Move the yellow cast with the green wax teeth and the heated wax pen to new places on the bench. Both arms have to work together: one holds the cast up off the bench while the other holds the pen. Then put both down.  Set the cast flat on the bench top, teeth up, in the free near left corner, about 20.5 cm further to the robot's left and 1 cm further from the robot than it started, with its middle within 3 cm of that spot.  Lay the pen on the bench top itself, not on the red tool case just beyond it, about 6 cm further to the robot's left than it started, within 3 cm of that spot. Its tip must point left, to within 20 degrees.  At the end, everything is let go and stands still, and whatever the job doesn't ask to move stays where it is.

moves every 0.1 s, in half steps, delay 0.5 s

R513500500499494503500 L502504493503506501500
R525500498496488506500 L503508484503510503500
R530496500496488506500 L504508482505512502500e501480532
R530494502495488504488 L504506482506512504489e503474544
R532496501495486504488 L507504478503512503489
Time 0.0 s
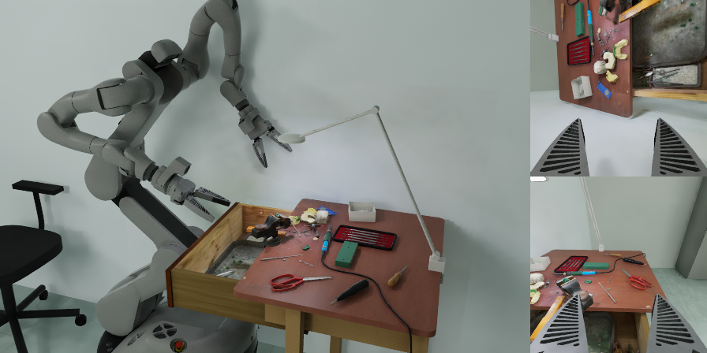C520 R467667624587539471468499405119e323610692 L516661741555581481424559528119e459514726

R535496503496486506495 L508504476501514504495
R537496502496486506500 L503508480504514505500e505490521
R534494501496486506500 L505508483504512505500e507490525
R534494501496486506493 L507506478503512503493
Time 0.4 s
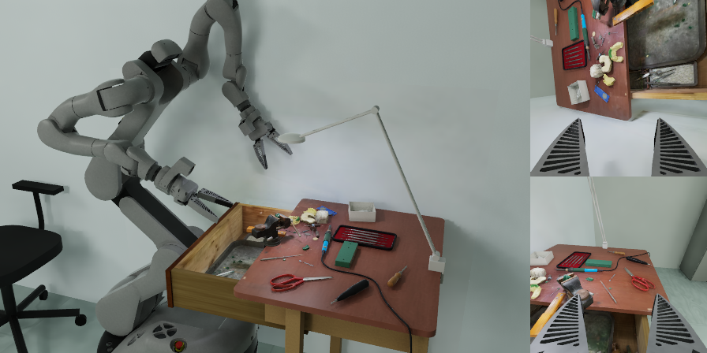C520 R471667623587542476476495403113e325618687 L516663738551583480425555536113e459512728

R535494503495486504493 L507506478503512503493
R537494502495486504500 L505508479503514503500
R534498501496486506500 L503508480504514505500e510498511
R532498501496486506500e539540425 L502510480502512506500e509498514
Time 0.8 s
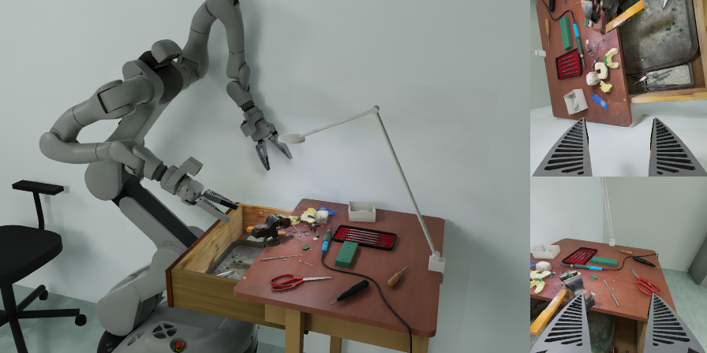C520 R476668623587546482485491402107e329628677 L516664734547585477426552544107e459510732

R532498501494486506492e541534422 L505506479501512504493
R532500499494486506492 L504508482502512506493
R534498501494486506500 L503510480502514506500
R534500499494486506500 L505510479502514506500
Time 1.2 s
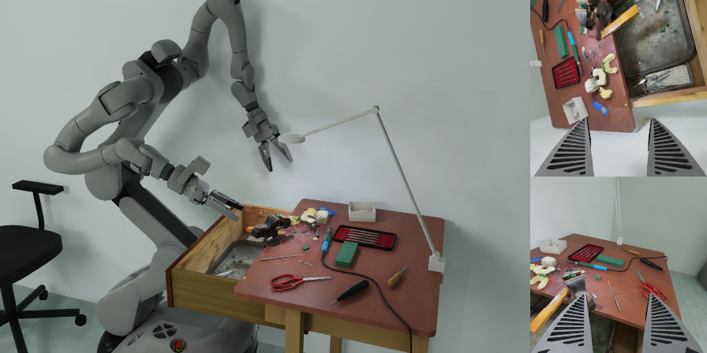C520 R482668623587549488493488401099e335637667 L518666731543587475429549550100e460510733

R532498499496486506500 L504510482502512506500
R532498499496486506493 L504508482501512504493
R532498499494486506493 L502510480501512504493
R532500501494486506500 L502510480502512506500
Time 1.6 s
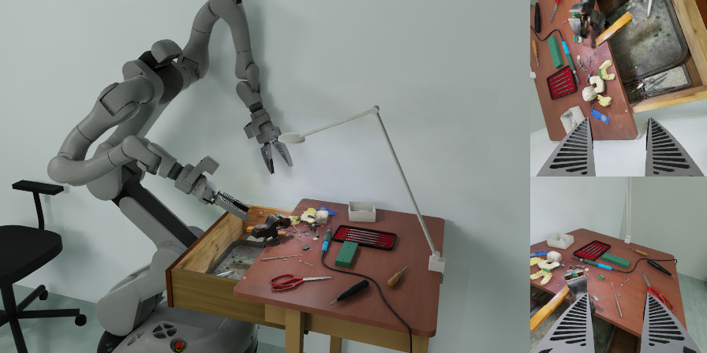C520 R487668623585553495503484401091e343644653 L518667727538589473432546557092e461510734

R533500503494486506500 L501510478502514506500
R530500502496488506500e544490432 L501510478502512506500
R530500500496488506492e542484432 L501510478502512506493
R530502494494488506492 L501510478502514506493
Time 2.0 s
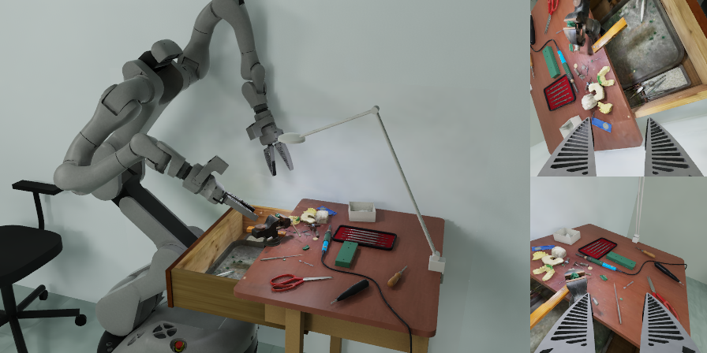C520 R493668623583556501513482403086e352647641 L519669723533590472436544563087e463512734

R533502497494486506500 L501510478502514506500
R532502501494486508500 L501510478502514506500
R530500500494486506500 L501510478499514504500
R531498498494486506493 L499510479499512504493
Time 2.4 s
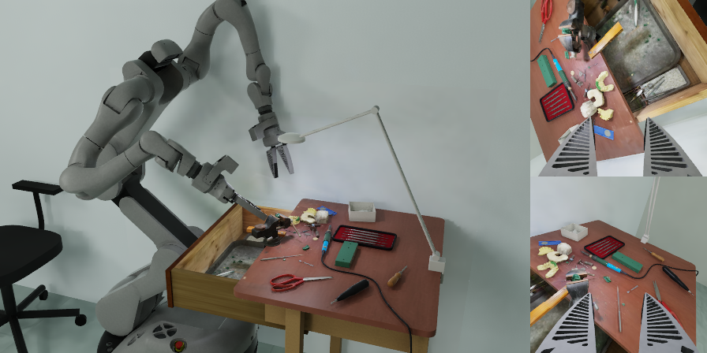C520 R500669624579561507524479405080e362646627 L520671719527592471440540570082e466513733

R532500499494486506493 L500510481502512506493e511518483
R534496499494488506500 L501510478502514506500e512520479
R534496499493486505500e542460449 L502512480502516506500
R531496498495488504500e536458451 L502512487502512506500
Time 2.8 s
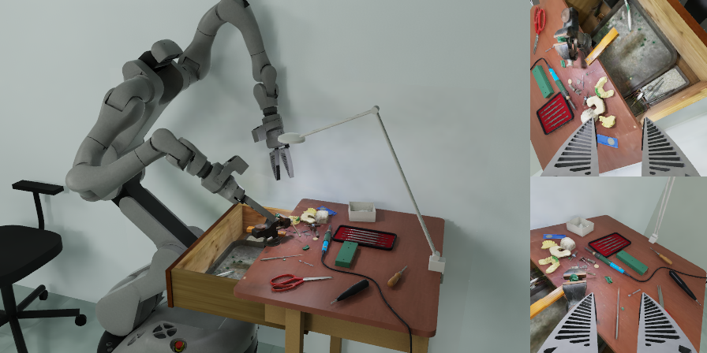C520 R504670624575565511533478408076e370643618 L521672716522593470445537575078e468515733

R531496491493488505492 L501512485502512506492
R534496494494488506492 L500512483502514506492
R535494496493486505500 L502510480501514504500
R537492496495486504500 L501510478499514504500e512524479
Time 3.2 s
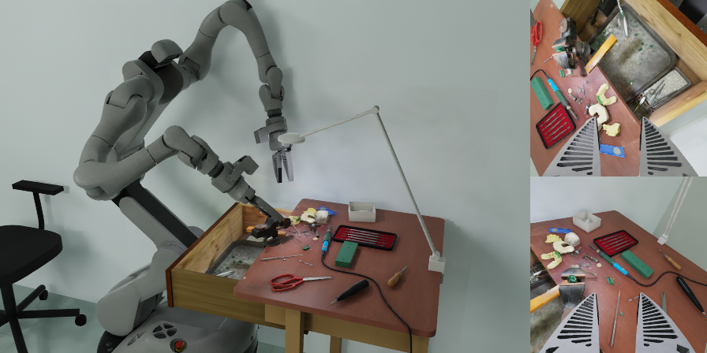C520 R510672625571569516543477413069e378638609 L521674711516593468451535580071e470518731

R534492494495488504500 L500510481500512506500e511526477
R539490491492490503493 L501512485502514506493
R538492493492488503493 L501514485504514505493
R540490492492488503500e548468481 L500514483501514504500
